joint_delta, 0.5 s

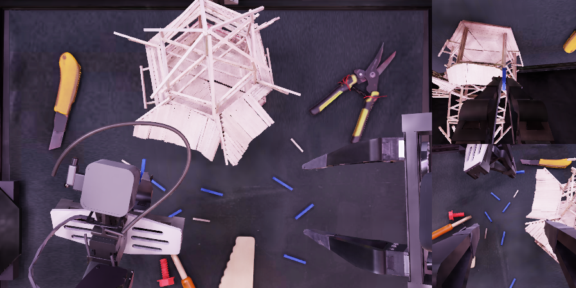R joints -27 -28 25 37 45 -41, 97 -100 350, -3 85 -52, 100 -1 -7, 56. L joints -4 0 17 41 74 -97, 108 104 198, 61 -10 -78, 17 99 1, 3. Camera 146 -8 698, 2 1 -100, -1 -100 -1

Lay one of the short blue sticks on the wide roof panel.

R500500500500500500501 L568599426568386557497
